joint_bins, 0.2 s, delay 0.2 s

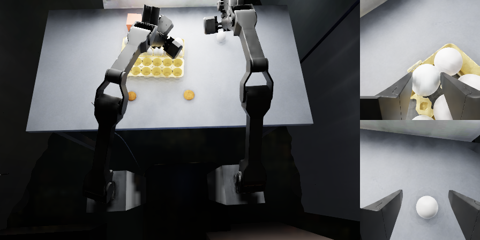R joints 1 144 134 -40 -4 -5, 637 -226 94, 63 7 -78, 12 -99 0, 59. L joints -19 148 132 -34 12 21, 597 4 57, 52 -40 -76, -68 -73 -8, 31. Camera -10 -16 841, 30 -2 -95, -5 -100 0

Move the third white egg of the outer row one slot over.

128 128 128 128 128 128 173 129 128 128 129 130 128 141
